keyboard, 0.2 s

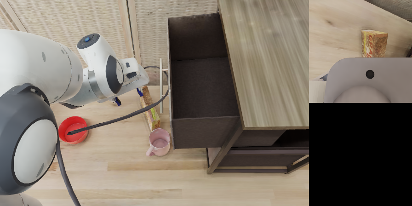R -125 725 460, 25 97 -1, 93 -24 28, 80. Camera 889, -4 86 51, 100 4 0

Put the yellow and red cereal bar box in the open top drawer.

> d13 f6 w1
